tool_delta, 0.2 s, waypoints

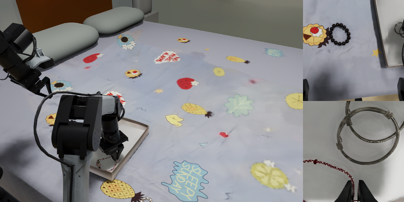R -140 691 621, 3 100 -5, 79 0 61, 9. L -390 441 703, 25 91 32, 81 -1 -58, 98. Camera 976, 0 57 82, 100 0 0

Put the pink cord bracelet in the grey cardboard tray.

R501499480500500500501 L503518527502498498500
